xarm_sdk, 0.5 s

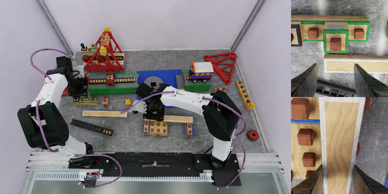R 211 -35 56, 0 13 -99, 100 -7 -1, 31. L 320 371 108, 35 0 -94, -1 -100 -1, 39. Camera -110 4 850, 49 3 -87, 1 -100 -3
right.set_servo_cartesian([211.4, -35.1, 55.8, -179.3, -7.6, 86.2])
right.set_gripper_position(307)
left.set_servo_cartesian([319.9, 370.7, 108.3, -179.6, -20.2, -1.0])
left.set_gripper_position(385)

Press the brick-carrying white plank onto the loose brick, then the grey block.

right.set_servo_cartesian([198.3, -50.7, 25.0, -176.1, -3.0, 85.9])
right.set_gripper_position(175)
left.set_servo_cartesian([319.8, 370.6, 108.4, -179.5, -20.3, -1.1])
left.set_gripper_position(383)
